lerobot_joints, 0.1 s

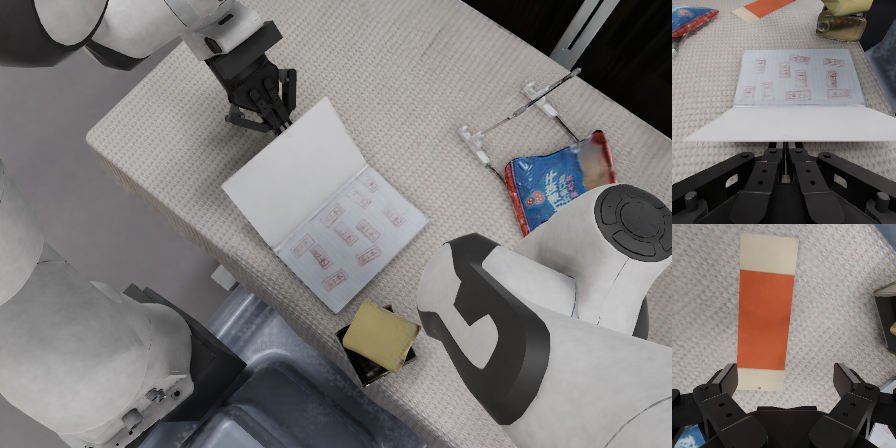R joints -8 -4 30 -158 10 154 107, 363 -102 94, -1 4 -100, -67 74 4, 85. L joints 0 12 25 -142 -47 115 113, 371 287 90, -8 -70 -71, -99 11 0, 1. Camera 107 -23 828, 26 21 -94, 63 -78 0
{"right_j1.pos": -7.7, "right_j2.pos": -3.9, "right_j3.pos": 30.5, "right_j4.pos": -157.7, "right_j5.pos": 9.8, "right_j6.pos": 154.5, "right_j7.pos": 106.8, "right_grip.pos": 100, "left_j1.pos": -0.2, "left_j2.pos": 12.0, "left_j3.pos": 25.2, "left_j4.pos": -142.4, "left_j5.pos": -47.1, "left_j6.pos": 114.8, "left_j7.pos": 112.5, "left_grip.pos": 1}

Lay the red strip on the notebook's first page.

{"right_j1.pos": -11.9, "right_j2.pos": 6.0, "right_j3.pos": 26.6, "right_j4.pos": -159.7, "right_j5.pos": -11.5, "right_j6.pos": 164.8, "right_j7.pos": 124.2, "right_grip.pos": 100, "left_j1.pos": -0.2, "left_j2.pos": 12.0, "left_j3.pos": 25.1, "left_j4.pos": -142.4, "left_j5.pos": -47.1, "left_j6.pos": 114.8, "left_j7.pos": 112.5, "left_grip.pos": 0}
